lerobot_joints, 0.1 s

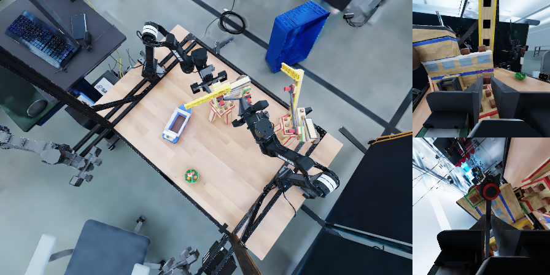R joints -10 80 31 48 15 126, 126 -62 249, 45 89 -3, -52 24 -82, 8. L joints 35 104 35 74 62 3, 90 63 192, -46 -89 2, -89 45 -11, 13. Camera -271 -193 1109, 18 16 -97, 65 -76 0
{"right_j1.pos": -9.5, "right_j2.pos": 79.5, "right_j3.pos": 30.5, "right_j4.pos": 48.1, "right_j5.pos": 15.2, "right_j6.pos": 125.7, "right_grip.pos": 10, "left_j1.pos": 35.5, "left_j2.pos": 104.3, "left_j3.pos": 34.5, "left_j4.pos": 74.3, "left_j5.pos": 62.1, "left_j6.pos": 2.6, "left_grip.pos": 16}

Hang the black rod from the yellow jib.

{"right_j1.pos": -9.2, "right_j2.pos": 79.7, "right_j3.pos": 30.6, "right_j4.pos": 48.2, "right_j5.pos": 15.9, "right_j6.pos": 125.7, "right_grip.pos": 33, "left_j1.pos": 35.5, "left_j2.pos": 104.3, "left_j3.pos": 34.5, "left_j4.pos": 74.3, "left_j5.pos": 62.1, "left_j6.pos": 2.6, "left_grip.pos": 0}
